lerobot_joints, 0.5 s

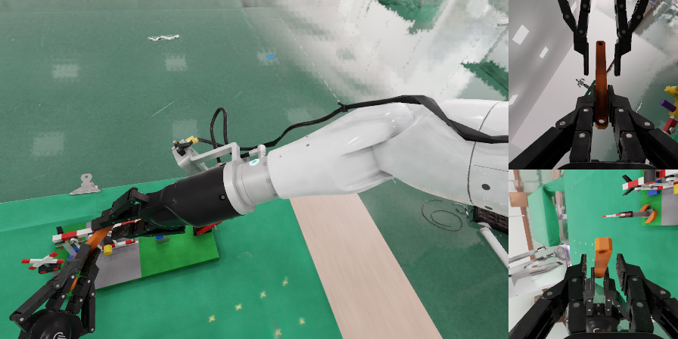R joints 114 -64 -127 58 6 -43 72, 503 79 287, 19 83 -53, -7 -52 -85, 33. L joints -36 63 88 -46 114 -82 -18, 474 112 270, 89 -41 18, -7 -52 -85, 13. Camera 231 -48 742, 59 -23 -77, -24 -97 9
{"right_j1.pos": 113.7, "right_j2.pos": -63.5, "right_j3.pos": -127.4, "right_j4.pos": 57.7, "right_j5.pos": 6.2, "right_j6.pos": -42.6, "right_j7.pos": 72.2, "right_grip.pos": 33, "left_j1.pos": -36.4, "left_j2.pos": 63.4, "left_j3.pos": 87.9, "left_j4.pos": -46.3, "left_j5.pos": 114.3, "left_j6.pos": -82.0, "left_j7.pos": -17.7, "left_grip.pos": 13}

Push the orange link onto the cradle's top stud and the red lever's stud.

{"right_j1.pos": 112.3, "right_j2.pos": -65.1, "right_j3.pos": -126.9, "right_j4.pos": 56.4, "right_j5.pos": 6.4, "right_j6.pos": -42.3, "right_j7.pos": 71.9, "right_grip.pos": 33, "left_j1.pos": -36.4, "left_j2.pos": 63.4, "left_j3.pos": 87.9, "left_j4.pos": -46.3, "left_j5.pos": 114.3, "left_j6.pos": -82.0, "left_j7.pos": -17.7, "left_grip.pos": 0}
